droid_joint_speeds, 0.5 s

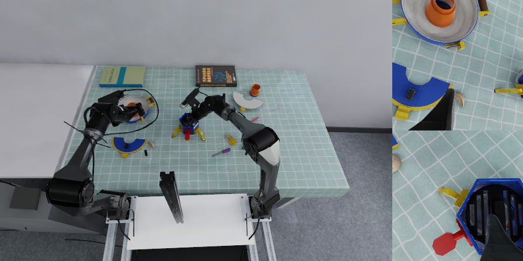R joints 31 112 -87 18 43 -32, 386 0 144, 30 42 -86, 81 -59 -1, 27. L joints -9 72 -65 -4 53 -25, 327 250 239, 52 -13 -84, 24 -93 29, 91. Camera -194 -8 968, 52 -2 -85, -1 -100 2

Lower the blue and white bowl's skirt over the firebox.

[-0.01, 0.00, 0.01, 0.02, -0.01, -0.02, 0.73, 0.03, 0.02, -0.01, -0.06, -0.01, -0.02, 0.28]
